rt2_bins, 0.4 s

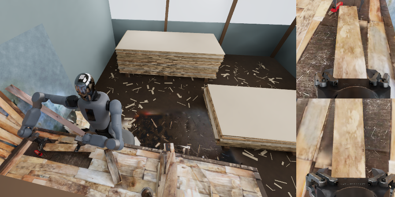R 265 -529 38, -1 35 -93, 100 8 1, 103. L 241 -241 45, 2 -67 -74, -100 -8 4, 82. Camera 855 617 1481, -71 -9 -70, -12 99 0

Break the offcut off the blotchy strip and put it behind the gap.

0 127 128 127 129 128 128 83 128 128 128 128 128 128 85
